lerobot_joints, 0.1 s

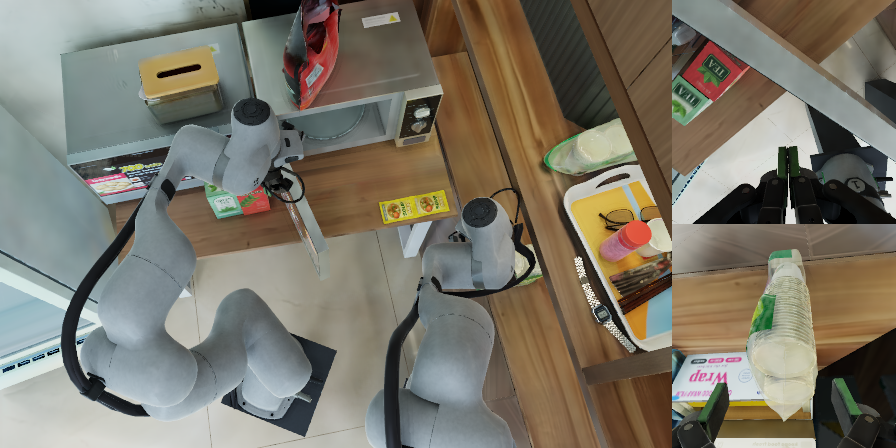R joints -27 -29 34 -155 -12 136 -103, 410 -245 235, 14 -39 -91, 89 45 -6, 86. L joints -30 -46 41 -142 29 101 4, 340 352 326, -3 0 -100, -13 -99 0, 0. Camera -111 11 1589, 32 12 -94, 35 -94 0
{"right_j1.pos": -26.9, "right_j2.pos": -28.9, "right_j3.pos": 34.5, "right_j4.pos": -154.8, "right_j5.pos": -11.5, "right_j6.pos": 135.9, "right_j7.pos": -102.8, "right_grip.pos": 100, "left_j1.pos": -30.2, "left_j2.pos": -45.6, "left_j3.pos": 41.2, "left_j4.pos": -141.9, "left_j5.pos": 29.0, "left_j6.pos": 100.7, "left_j7.pos": 4.0, "left_grip.pos": 0}

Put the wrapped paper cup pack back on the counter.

{"right_j1.pos": -24.1, "right_j2.pos": -32.5, "right_j3.pos": 31.1, "right_j4.pos": -158.7, "right_j5.pos": -10.3, "right_j6.pos": 140.8, "right_j7.pos": -107.6, "right_grip.pos": 100, "left_j1.pos": -30.2, "left_j2.pos": -45.6, "left_j3.pos": 41.2, "left_j4.pos": -141.9, "left_j5.pos": 29.0, "left_j6.pos": 100.7, "left_j7.pos": 4.0, "left_grip.pos": 0}
